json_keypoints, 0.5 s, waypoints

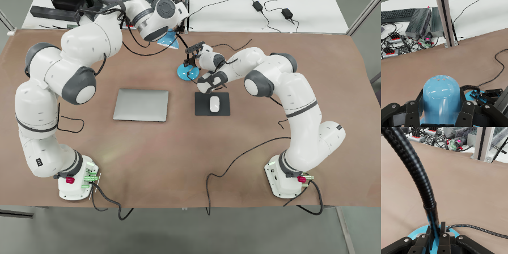R 676 -27 58, 60 45 -66, 56 -83 -5, 13. L 653 56 319, 62 -1 -78, -20 -97 -15, 52. Camera -296 -20 1136, 43 -2 -90, -1 -100 2
{"right": {"points": [603.7, -80.9, 137.6, 667.2, -13.9, 59.2, 685.3, -41.0, 57.5]}, "left": {"points": [578.8, 56.8, 412.9, 646.0, 20.5, 313.5, 660.4, 90.8, 324.0]}}

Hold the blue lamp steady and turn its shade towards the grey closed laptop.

{"right": {"points": [602.0, -79.8, 135.2, 659.7, -3.9, 57.3, 690.1, -49.4, 54.8]}, "left": {"points": [578.2, 55.8, 412.1, 643.7, 8.6, 311.5, 662.1, 100.7, 324.9]}}
